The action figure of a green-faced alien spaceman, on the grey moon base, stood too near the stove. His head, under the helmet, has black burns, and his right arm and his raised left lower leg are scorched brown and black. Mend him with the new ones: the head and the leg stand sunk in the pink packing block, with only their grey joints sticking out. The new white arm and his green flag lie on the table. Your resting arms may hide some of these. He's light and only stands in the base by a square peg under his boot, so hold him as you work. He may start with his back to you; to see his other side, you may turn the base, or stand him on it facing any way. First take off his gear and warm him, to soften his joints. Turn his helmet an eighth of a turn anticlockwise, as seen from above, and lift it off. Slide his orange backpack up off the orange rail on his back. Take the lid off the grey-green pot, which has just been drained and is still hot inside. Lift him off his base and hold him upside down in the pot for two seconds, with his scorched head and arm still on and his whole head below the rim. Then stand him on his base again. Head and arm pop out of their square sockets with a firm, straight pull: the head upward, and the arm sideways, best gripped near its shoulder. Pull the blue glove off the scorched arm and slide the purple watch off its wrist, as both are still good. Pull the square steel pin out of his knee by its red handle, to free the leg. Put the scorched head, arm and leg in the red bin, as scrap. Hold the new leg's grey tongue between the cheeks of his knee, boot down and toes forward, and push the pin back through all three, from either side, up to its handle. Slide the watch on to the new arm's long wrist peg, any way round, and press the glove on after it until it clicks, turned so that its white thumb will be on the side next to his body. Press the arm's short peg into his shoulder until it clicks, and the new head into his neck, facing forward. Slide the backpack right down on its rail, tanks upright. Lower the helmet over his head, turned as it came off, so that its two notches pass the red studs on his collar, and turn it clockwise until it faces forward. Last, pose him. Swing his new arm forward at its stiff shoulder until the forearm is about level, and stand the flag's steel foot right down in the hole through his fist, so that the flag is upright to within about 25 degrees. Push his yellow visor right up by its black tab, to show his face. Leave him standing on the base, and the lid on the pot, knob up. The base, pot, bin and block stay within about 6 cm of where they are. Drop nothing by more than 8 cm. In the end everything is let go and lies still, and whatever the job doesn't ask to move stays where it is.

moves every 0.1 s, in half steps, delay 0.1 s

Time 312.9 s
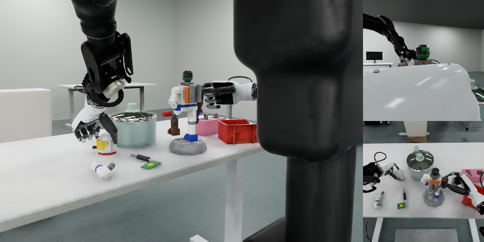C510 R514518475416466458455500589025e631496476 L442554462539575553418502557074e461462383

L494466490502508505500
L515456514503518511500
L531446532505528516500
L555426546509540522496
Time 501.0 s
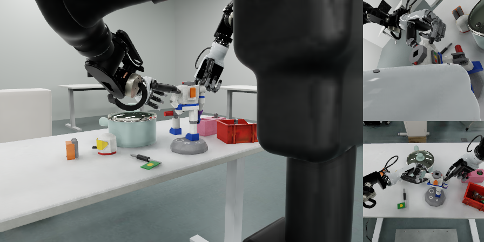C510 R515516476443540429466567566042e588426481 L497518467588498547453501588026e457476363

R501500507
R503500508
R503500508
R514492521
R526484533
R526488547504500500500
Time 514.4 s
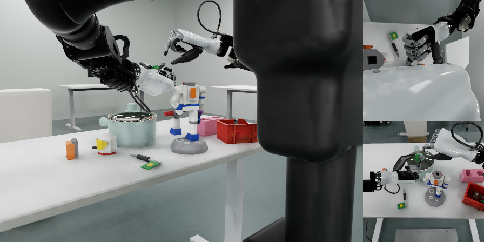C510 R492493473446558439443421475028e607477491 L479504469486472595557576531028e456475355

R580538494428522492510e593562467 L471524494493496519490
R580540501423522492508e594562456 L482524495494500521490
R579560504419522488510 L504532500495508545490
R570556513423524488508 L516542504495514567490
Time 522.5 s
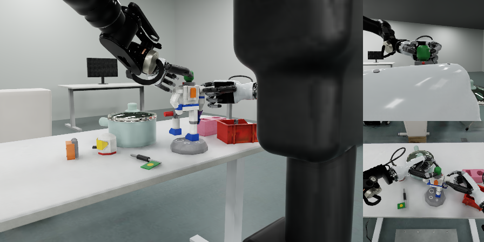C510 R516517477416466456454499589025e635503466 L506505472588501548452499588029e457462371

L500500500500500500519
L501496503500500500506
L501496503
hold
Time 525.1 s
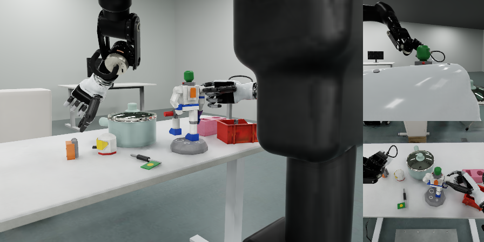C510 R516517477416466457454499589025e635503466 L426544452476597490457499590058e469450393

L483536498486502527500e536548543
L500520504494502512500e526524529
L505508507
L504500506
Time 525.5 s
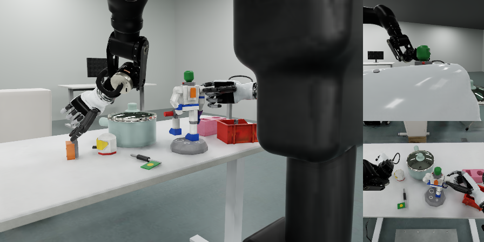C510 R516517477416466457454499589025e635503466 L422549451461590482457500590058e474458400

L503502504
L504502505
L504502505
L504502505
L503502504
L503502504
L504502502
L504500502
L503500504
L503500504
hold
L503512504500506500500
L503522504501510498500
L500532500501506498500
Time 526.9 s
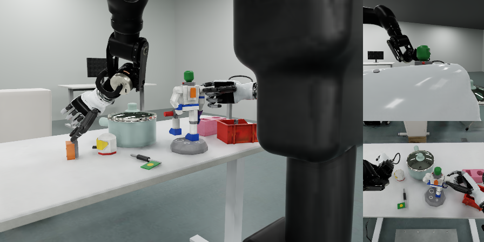C510 R516517477416466457454499589025e635503466 L422550451461590483459499591058e474459400

L496534500
L496530498
L500524500
L499512502500502500460
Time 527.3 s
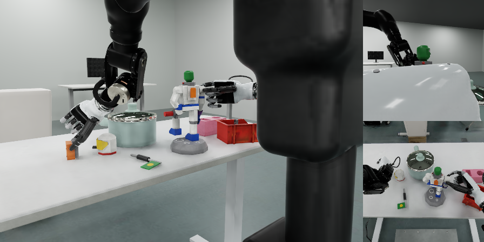C510 R516517477416466457454499589025e635503466 L421556451461591484460499592058e474464400

L503506504500502500460
L503502504500502500460
L503500504500502500461
L501500503500500500461
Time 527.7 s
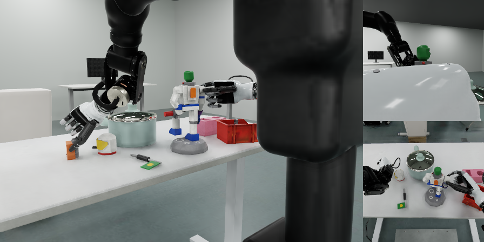C510 R516517477416466457454499589025e635503466 L421557451460590484461499592043e474465400

hold
L503502504
L504502502
hold
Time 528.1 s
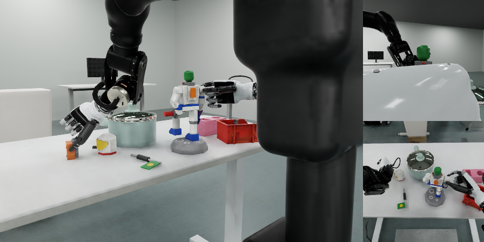C510 R516517477416466457454499589025e635503466 L421557451460590483461499592043e474465400

hold
L504500502
L503498504
L503486504
L503474504
L498466504
L496466503
L497478501
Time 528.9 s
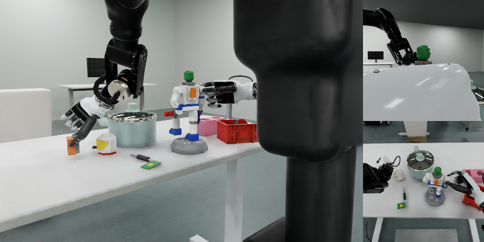C510 R516517477416466457454499589025e635503466 L421552451461590483461500592043e473461400

L497490501
hold
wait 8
L496484494501502498490
L493470487501506498490
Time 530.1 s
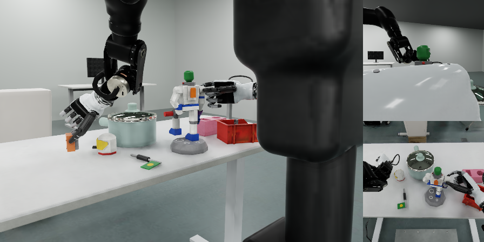C510 R516517477416466457454499589025e635503466 L421551451461591484461500592043e473458399

L488460485
L489464481500504500490
L497450480503512499490
L503436477503516499490
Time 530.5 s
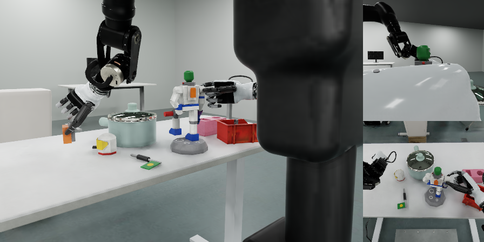C510 R516517477416466457454499589025e635503466 L420543448461591487466499594043e471449395

L525414477504526497490e507402465
L547400479504536497490e517388453
L562396484504542497490
L573404488506544496490
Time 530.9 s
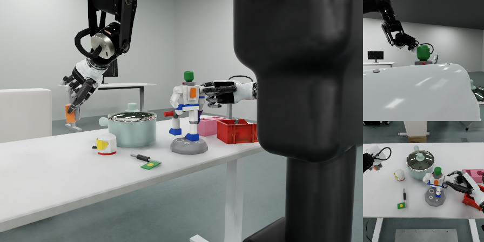C510 R516517477416466457454499589025e635503466 L427526444461592498487497599043e472431387

L585414496505546498490
L591422502504548497490
L600432511503550499490
L601440513504548500490
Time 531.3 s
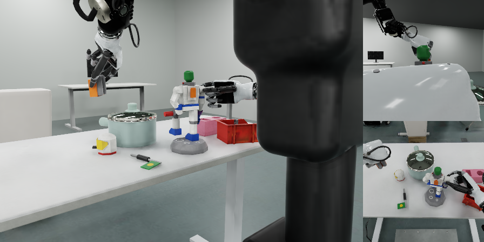C510 R516517477416466457454499589025e635503466 L446510444465593513523494597043e475416374

L606452521504548502490e502480447
L607458523501548503490e495492453
L611466530502546501490
L613474533503546504490
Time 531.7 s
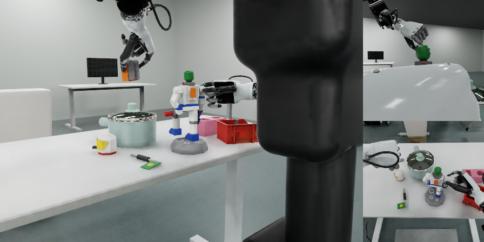C510 R516517477416466457454499589025e635503466 L468500449471592526555494583043e477412366

L617490535500544504490
L616498537499544506490e498510530
L610512540499538506490e492520541
L600520542500532504490
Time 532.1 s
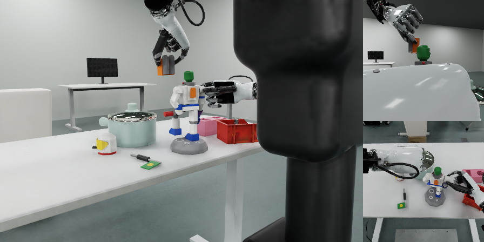C510 R516517477416466457454499589025e635503466 L492498456478591535578495562043e479412370

L575528534498522504490
L550530525496512503490
L540532523499508502490e500524540
L540530523499508502490e498528539
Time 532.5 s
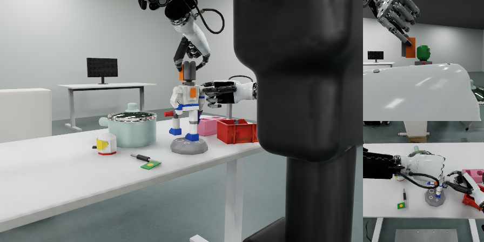C510 R516517477416466457454499589025e635503466 L506502463481591538586498550043e481415380

L525520513
L509514500
L503514495
L504514493
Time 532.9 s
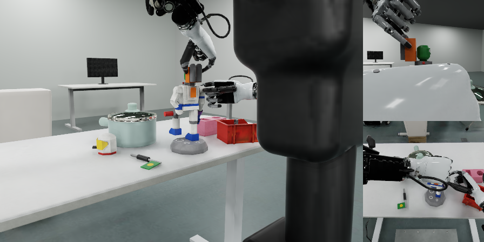C510 R516517478416466457455499589025e635503466 L510503466481590539587497548043e481417384

L504514493
R500500496 L504514493
R500500496 L504514493
R500500496 L504514493
R500500496 L504514493
R500500496 L502514492
R500500496 L502514492
R500500496 L504514493
R500500496 L502514492
R500500496 L503518495
L503522495
R499500497 L503528495
R498500495 L503534495491500500490
R499500493 L504542493491500500490
R497500492 L504548493493502501490
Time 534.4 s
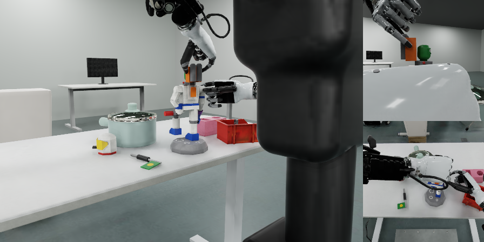C510 R516517478416467458455499589025e636503466 L510503467482590540587496549043e480418384

R497500492 L504554493493502501490
R498500490 L503558490491500500490
R498500490 L503558490491500500490
R497500492 L504558493490500502490
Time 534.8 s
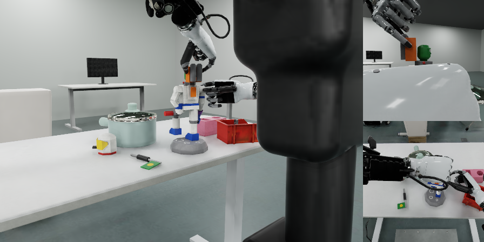C510 R516517479416467458455499589025e636503466 L510503467482589541587496548043e480418384

R499502493 L504558493490500502490
R497500492 L504558493490500502490e491530527
R497500492 L504558493490502502490e491530527
R498500490 L502556492491500500490
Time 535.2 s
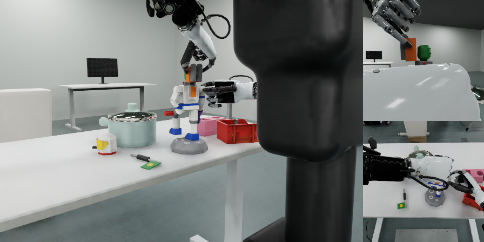C510 R516517479416467458455499589025e635503466 L510503467481589541587496548043e480418384

R497500492 L502558492491500500490
R499500493 L504556493490500502490
R498500490 L502556492490502502490
R499500493 L504556493490502502490
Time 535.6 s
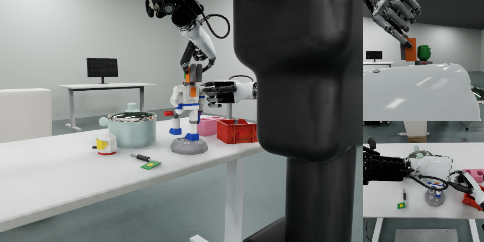C510 R516517478416467458455499589025e635503466 L510503467482590541587496549043e479419384

R499500493 L504556493490500502490
R499500493 L504556493490500502490
R499500493 L504556493492502503490
R499500493 L500500500500500500490
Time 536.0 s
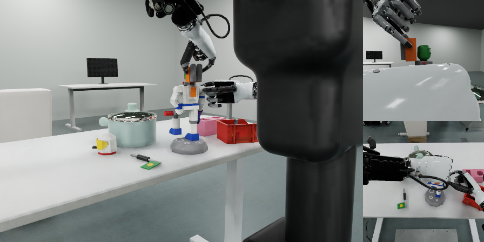C510 R516517478416467458455499589025e635503466 L510503467482590541587496549043e479418384

R499500493
R499500493 L501494498
R499500493 L500494500
R498500495 L500496500
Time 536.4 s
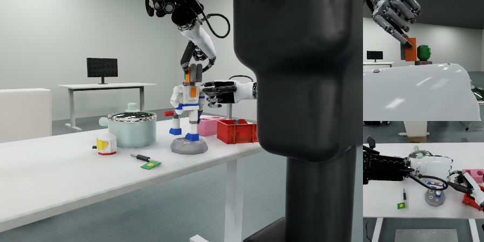C510 R516517478416467457454499589025e635503466 L510503467482590540587496549043e479418383

hold
hold
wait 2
L499508502
L499516502
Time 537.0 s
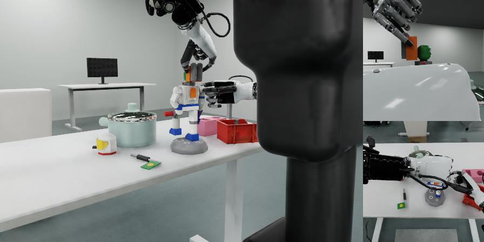C510 R516517477416466457454499589025e635503466 L510503467482590540587496549043e479418383

L498524499
L498526499
L498526495
R500500496 L497526492
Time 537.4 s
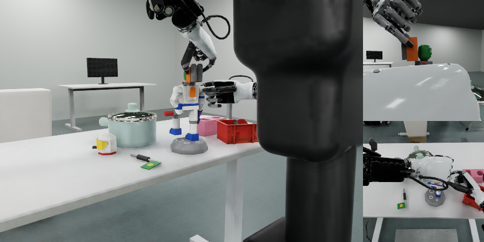C510 R516517478416467458455499589025e635503466 L510503468482589543587494549043e479419384

R499500493 L498526490495500502490
R499500493 L498526490495502502490
R499500493 L497526489492500503490
R500502491 L497526489492500503490
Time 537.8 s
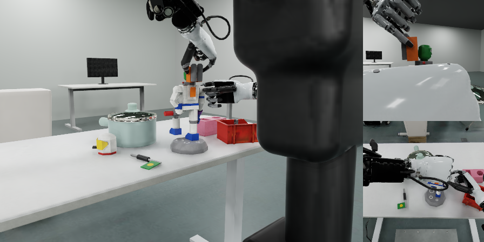C510 R516517479416466458455499590025e635503466 L510503468483588544587493548043e479420385

R500500491 L497526487492500503490
R500500491 L497526487492500503490
R499502493 L497526487492500503490
R499502493 L497526487492500503490
R500500491 L497526487492500503490
R500500491 L497526487492500503490
R499502493 L497526487492500503490
R499502493 L497526489490504502490
R500500491 L497526489487506500490
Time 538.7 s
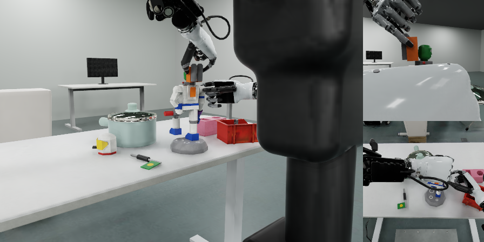C510 R516517479416466458455499589025e635503466 L510503468483588543588494548043e479420385

R500500491 L495526488485508499490
R499502493 L495526488486508497490
R499502493 L495526488487504498490e486516502
R499500493 L497526489491500500490e487514503
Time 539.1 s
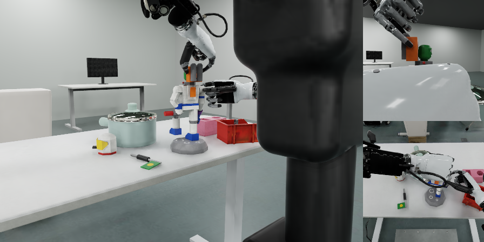C510 R516517478416466458455499589025e635503466 L510503468487591540590494543043e478420384

R499500493 L497526489493500501490
R499500493 L496528487493500501490
R499500493 L496526487493500501490
R499500493 L497526487492500503490
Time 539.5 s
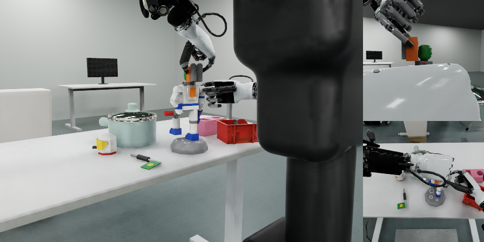C510 R516517478416466458455499589025e635503466 L510503468487591540590494543043e477421384

R499500493 L497526487492500503490
R499500493 L497526487492500503490
R499500493 L497526487492500503490
R499500493 L496526487492500503490
R499500493 L496526487492500503490
R499500493 L497526487492500503490
R499500493 L497526487492500503490
R499500493 L496530487493500501490
R499500493 L496534487493500501490
R499500493 L496540487493500501490
R499500493 L497546487492500503490
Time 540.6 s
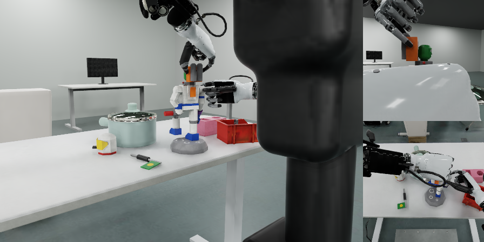C510 R516517479416466458455499589025e635503466 L510503468488591540590493543043e476421384

R499500493 L497550487490500502490e483530511
R499500493 L497554487490500502490e482534513
R499500493 L497554489491498500490
R499500493 L497554489490500502490
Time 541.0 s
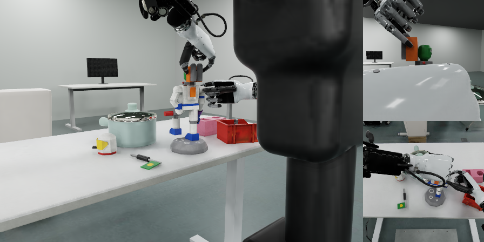C510 R516517478416466457455499589025e635503466 L510503468488591540590493543043e475423383

R501500494 L498554490490500502490
R501500494 L498554490490500502490
R500500496 L498554490490500502490
R500500496 L498554490490500502490
R499500493 L497554492490500502490
R499500493 L497554492490500502490
R500500496 L498554490490500502490
R500500496 L498554490490500502490
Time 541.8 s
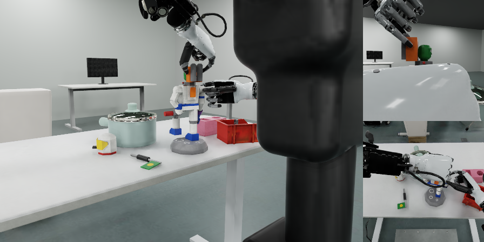C510 R516517478416467457455499589025e635503466 L510503468488591540590493543043e474423383

R500500496 L497554492490500502490
R501500494 L497554489490500502490
R500500496 L498554490492500503490
R500500496 L500500500500500500490
R499500493
